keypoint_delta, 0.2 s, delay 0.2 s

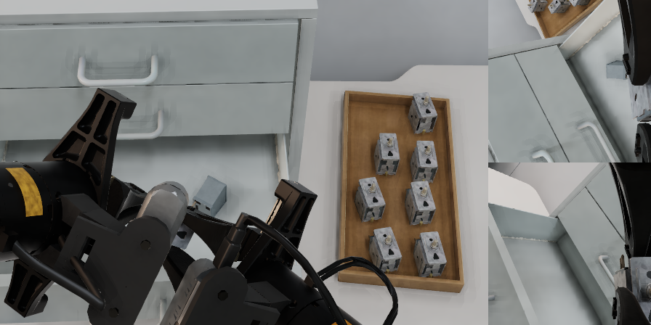R -41 477 289, -66 22 72, 43 -68 60, 25. L -81 466 314, 40 73 56, -43 69 -59, 4. Camera 765, 1 80 60, 100 -1 0

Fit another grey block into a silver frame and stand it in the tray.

R500500500511483515489517485 L494499502500499500497505495
